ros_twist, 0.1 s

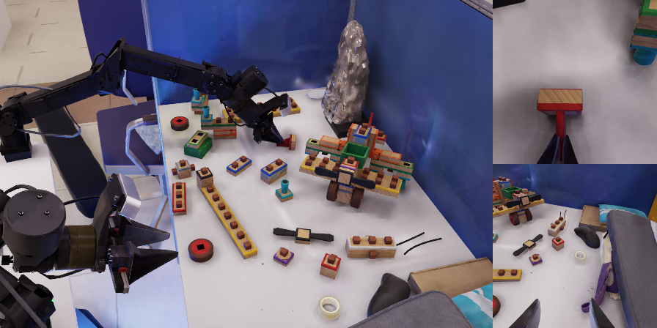R 231 -374 240, 94 -5 -33, -1 -99 11, 38. L 640 59 20, 62 -34 -71, -48 -88 0, 5. Camera 161 -819 740, 31 71 -63, 92 -40 0

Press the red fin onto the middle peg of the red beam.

right_twist: {linear: {x: 0.000, y: 0.000, z: 0.000}, angular: {x: 0.00, y: 0.00, z: 0.00}}
right_gripper: {position: 0.038}
left_twist: {linear: {x: -0.007, y: 0.002, z: 0.106}, angular: {x: 0.01, y: 0.03, z: 0.00}}
left_gripper: {position: 0.000}
